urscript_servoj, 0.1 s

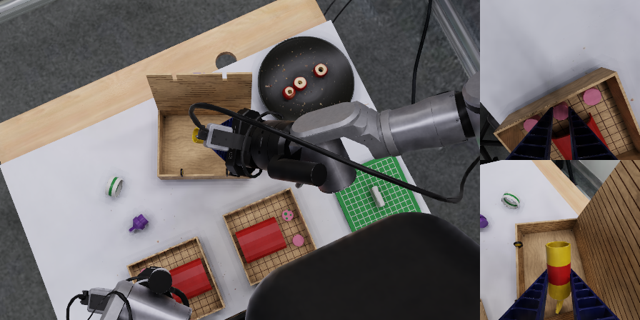R joints -49 -41 84 -93 -5 28 -41, 386 -17 108, 48 53 -70, 82 -56 14, 30. L joints 2 36 -42 -108 10 78 -18, 162 228 25, 9 15 -98, 87 -50 0, 23. Camera 171 29 1129, 15 -7 -99, -43 -90 0
servoj([-0.8616, -0.7227, 1.4688, -1.6183, -0.0789, 0.4890, -0.7215]) # right
rq_move(181) # right
servoj([0.0346, 0.6246, -0.7357, -1.8935, 0.1732, 1.3587, -0.3170]) # left
rq_move(199) # left

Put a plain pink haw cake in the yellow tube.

servoj([-0.6579, -0.7436, 1.3307, -1.6558, 0.1612, 0.3951, -0.6767]) # right
rq_move(212) # right
rq_move(232) # left
